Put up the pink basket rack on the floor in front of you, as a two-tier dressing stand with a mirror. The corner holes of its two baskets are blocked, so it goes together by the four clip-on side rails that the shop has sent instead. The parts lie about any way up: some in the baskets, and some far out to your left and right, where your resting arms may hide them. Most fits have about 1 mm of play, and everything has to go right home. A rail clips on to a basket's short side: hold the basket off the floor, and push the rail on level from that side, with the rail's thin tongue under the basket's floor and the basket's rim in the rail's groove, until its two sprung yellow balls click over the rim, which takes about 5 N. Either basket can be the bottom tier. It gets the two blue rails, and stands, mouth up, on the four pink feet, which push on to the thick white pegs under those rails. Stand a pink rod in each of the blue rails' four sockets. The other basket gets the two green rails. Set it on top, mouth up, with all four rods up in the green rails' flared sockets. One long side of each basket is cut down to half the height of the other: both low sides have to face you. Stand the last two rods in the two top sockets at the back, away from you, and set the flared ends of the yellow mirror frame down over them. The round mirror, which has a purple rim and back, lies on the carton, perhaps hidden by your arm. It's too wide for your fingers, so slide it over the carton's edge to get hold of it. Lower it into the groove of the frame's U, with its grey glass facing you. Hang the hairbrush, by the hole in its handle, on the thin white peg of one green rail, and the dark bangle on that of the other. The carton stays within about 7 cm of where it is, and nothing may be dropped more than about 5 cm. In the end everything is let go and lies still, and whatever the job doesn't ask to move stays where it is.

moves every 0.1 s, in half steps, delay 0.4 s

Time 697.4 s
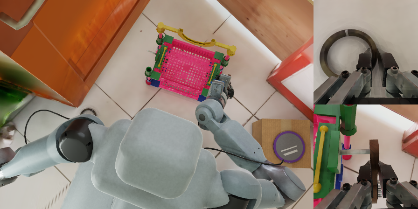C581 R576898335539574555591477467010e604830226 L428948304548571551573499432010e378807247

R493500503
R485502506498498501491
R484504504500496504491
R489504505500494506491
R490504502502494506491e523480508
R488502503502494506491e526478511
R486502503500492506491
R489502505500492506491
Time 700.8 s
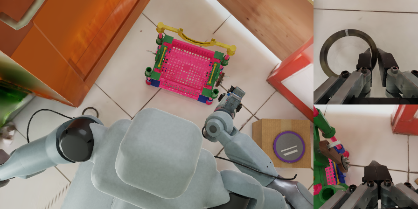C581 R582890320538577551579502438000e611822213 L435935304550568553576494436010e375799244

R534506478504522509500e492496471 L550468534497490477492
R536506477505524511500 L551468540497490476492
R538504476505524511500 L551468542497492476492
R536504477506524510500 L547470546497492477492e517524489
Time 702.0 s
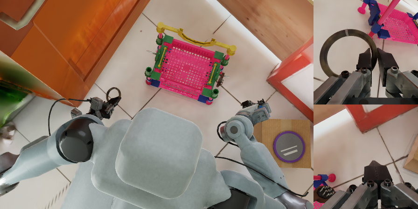C581 R601892309541581541540524411000e612815199 L462916325566545560575453453010e380807242

R533504476505518513500 L533472545498492479492
R543502474505520513500 L540466555499490477492
R531504481501514508500 L525480535498494486492
R531504481504514509500 L525476535500496485492
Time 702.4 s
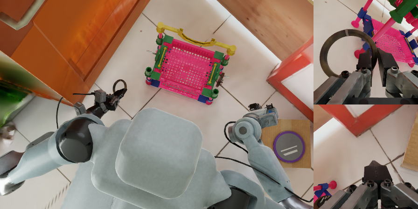C581 R606893306540583538527529408000e613811195 L468911334568537563570442458010e383812243

R534504478506518515500 L531470544498494479492
R548504470504520516500 L538462556498492475492
R533502480502512510500 L522476534500496483492e524526497
R535502479501512508500 L520474533500496483492e523524497
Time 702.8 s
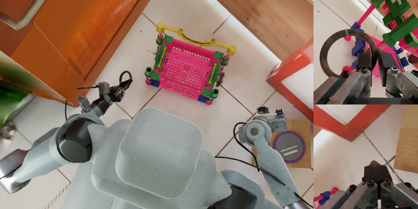C581 R612893302536585537513535407000e614805191 L475906343569528567564433462010e386817244

R535504475504516516500 L523468540498494479492
R548504470506520515500 L532454552500496474492
R550504469506520515500 L528452549500498474492
R544504471504518516500 L520456544501498476492
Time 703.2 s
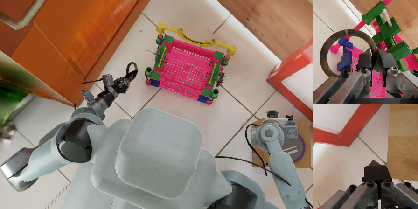C581 R618893298532588536500538407000e615799186 L480900351570519569555424466010e391823245

R541502475503516514500e483496474 L514462535502500480492
R534502478502512510500e482504477 L511470528500500485492
R528504480502512510500 L504486516499500492492
R526504483504512509500 L503494503
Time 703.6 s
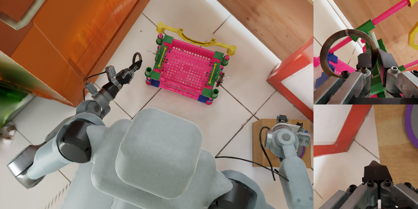C581 R627894294525590536483541410000e614795182 L486890361570506571541415467010e395827247

R524504484503510507500
R520504485501508508500
R517502489500506506500e478522487
R516502487502506506500e472528485
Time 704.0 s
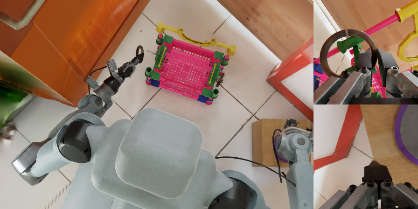C581 R632894291521591537473542413000e611795178 L488886364571501571535412467010e397829249

R515502490502508506500
R517502489502508506500
R510502492
R506502493e485518495
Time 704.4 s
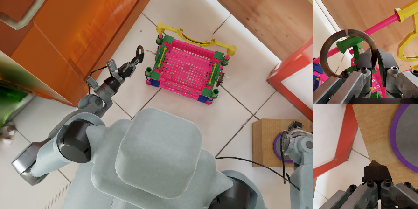C581 R635894288518591537467541415000e609797176 L488886364571501571535412467010e397829249

Re487518499
hold
hold
hold
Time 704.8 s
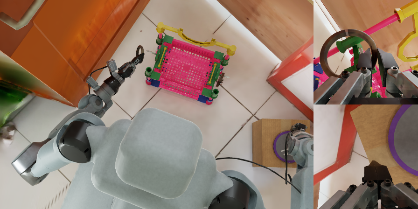C581 R637894287517591537464541416000e606799174 L488886364571501571534412467010e397829249

hold
hold
hold
R502528499 L516508508507506497492
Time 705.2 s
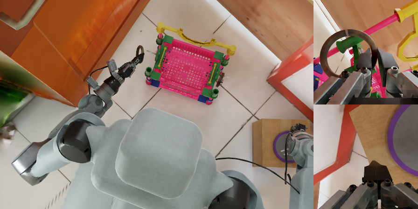C581 R637894287517591537464541417000e605801174 L488886364571501571534412467010e398831250

R503554501 L534516519514512492492
R498558496 L538522513509508494492
R501544497498500501500e489530511 L534520499
R502530499e489524509 L536514488
R497522499 L535510490
R499512492 L520512492
R498506484 L506516493
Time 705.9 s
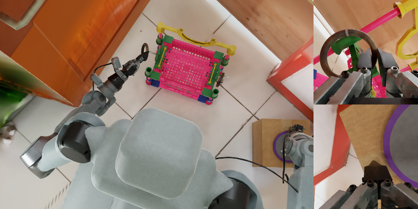C581 R638903287518591537464541416000e604804176 L494889366574494567529413460010e403835254

R495508472 L500512496
R494508468 L502504499
R491506463
R492506458
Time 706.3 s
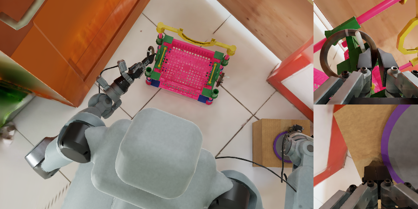C581 R638905287518591538464542417000e602806176 L498891364574494567529413460010e405837254

R492508458
R492508460
R492506458
R493506455
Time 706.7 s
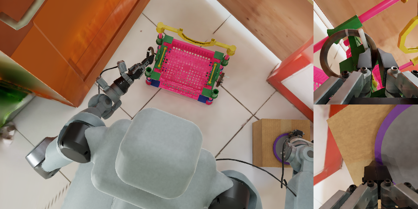C581 R638905280518591538464542417000e600803171 L498892364574494567529413460010e406837254

R492506471
R494506485e489504494
R493480492500500500500e484496487
R493452494504500498500
